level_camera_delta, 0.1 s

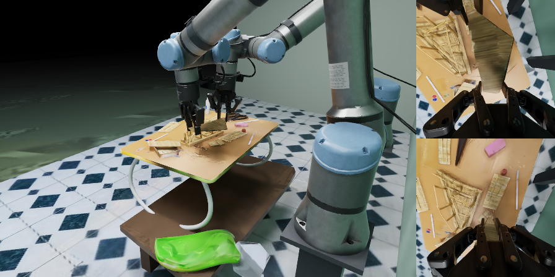R 57 339 1018, -5 100 -1, 92 5 -40, 28. L -52 345 900, 10 100 1, 54 -5 -84, 49. Camera 441, 0 39 92, 100 0 0

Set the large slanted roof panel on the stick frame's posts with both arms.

R491500510499494500472 L500500506500494499459
